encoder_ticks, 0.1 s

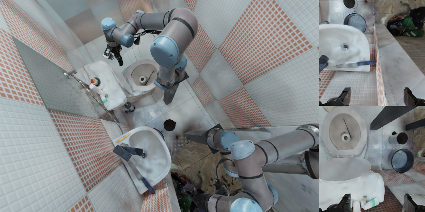R joints 23 -90 128 -120 -76 -64, 331 -558 1208, 18 20 -96, 2 98 21, 88. L joints 73 -126 112 -102 -81 -16, 373 358 1534, 46 2 -89, -3 100 1, 88. Camera 332 32 2267, -8 -14 -99, -86 51 0
2312,1020,3503,678,1183,1314,88,2876,614,3327,886,1126,1868,88

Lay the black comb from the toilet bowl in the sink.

2248,1134,3556,595,1167,1243,88,2876,614,3327,886,1126,1868,88
